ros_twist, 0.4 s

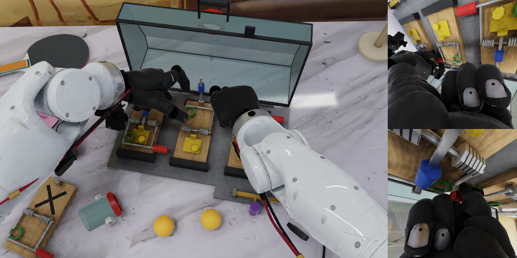R 569 -37 23, 22 26 -94, -97 17 -18, 9, tips -49 -118 188, -38 -135 192, -50 -116 104, -25 -109 113, -14 -107 107. L 531 61 100, -25 -71 -66, 94 0 -34, 71, tips -44 95 213, -29 179 219, -23 116 122, -2 109 119, 11 106 111. Camera 158 -5 698, 47 4 -88, 2 -100 -4

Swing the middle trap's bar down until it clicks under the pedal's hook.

right_twist: {linear: {x: 0.000, y: 0.002, z: 0.000}, angular: {x: 0.00, y: -0.01, z: 0.01}}
right_gripper: {position: 0.000}
right_thumb: {thumb_x: 0.000, thumb_y: 0.000, thumb_z: 0.000}
right_index: {index_x: 0.000, index_y: 0.000, index_z: 0.000}
right_middle: {middle_x: 0.000, middle_y: 0.000, middle_z: 0.000}
right_ring: {ring_x: 0.000, ring_y: 0.000, ring_z: 0.000}
right_little: {little_x: 0.000, little_y: 0.000, little_z: 0.000}
left_twist: {linear: {x: 0.068, y: -0.045, z: -0.048}, angular: {x: 0.02, y: -0.31, z: 0.03}}
left_gripper: {position: 0.074}
left_thumb: {thumb_x: 0.000, thumb_y: 0.000, thumb_z: 0.000}
left_index: {index_x: 0.000, index_y: 0.000, index_z: 0.000}
left_middle: {middle_x: 0.000, middle_y: 0.000, middle_z: 0.000}
left_ring: {ring_x: 0.000, ring_y: 0.000, ring_z: 0.000}
left_little: {little_x: 0.000, little_y: 0.000, little_z: 0.000}
